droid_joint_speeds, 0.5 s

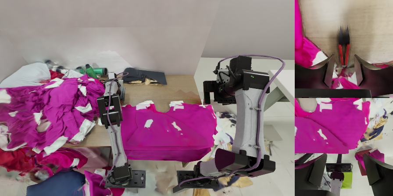R joints -12 85 111 -86 -6 -11, 276 -241 315, 50 -1 -87, 0 -100 0, 87. L joints 12 136 114 -47 7 13, 504 287 26, 37 -4 -93, -3 -100 3, 45. Camera -108 70 822, 63 1 -78, 1 -100 -1

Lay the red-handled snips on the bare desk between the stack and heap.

[0.00, 0.00, 0.00, 0.00, 0.00, 0.00, 0.00, 0.00, -0.01, -0.01, 0.01, 0.00, 0.00, 0.50]
